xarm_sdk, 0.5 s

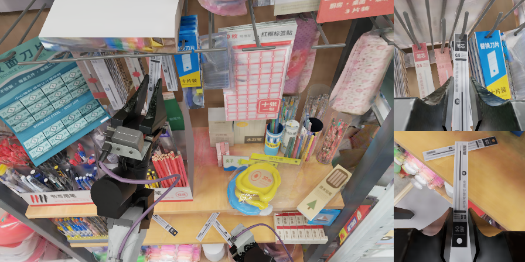R 174 9 70, 67 58 -47, 68 -73 6, 21. L 280 168 681, 58 -24 78, -15 -97 -18, 21. Camera -128 10 1065, 61 13 -78, 8 -99 -10
right.set_servo_cartesian([173.6, 8.5, 70.2, 172.2, -61.9, 49.7])
right.set_gripper_position(201)
left.set_servo_cartesian([279.6, 167.8, 681.5, -13.2, -36.9, 179.1])
left.set_gripper_position(203)

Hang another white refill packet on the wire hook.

right.set_servo_cartesian([117.6, 26.5, 156.4, 176.0, -55.6, 72.0])
right.set_gripper_position(102)
left.set_servo_cartesian([290.8, 168.2, 671.3, -13.4, -35.4, 179.4])
left.set_gripper_position(347)
